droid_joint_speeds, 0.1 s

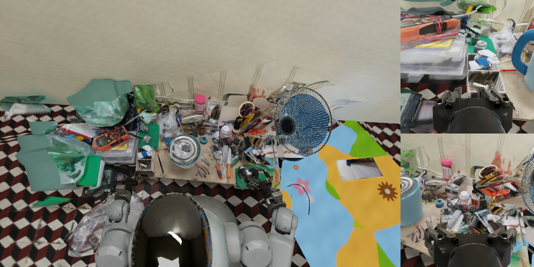R joints -110 79 73 136 14 -34 -42, 301 -340 276, 79 20 -58, 25 -97 1, 97. L joints 104 -73 -46 -122 -23 31 1, 346 339 147, 76 3 -65, 4 -100 0, 33. Camera 71 -43 1368, 39 -1 -92, -2 -100 1

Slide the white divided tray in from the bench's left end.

[0.00, 0.00, 0.00, 0.00, 0.00, 0.00, 0.00, 0.00, 0.00, -0.10, 0.21, -0.11, 0.12, 0.04, -0.19, 0.67]
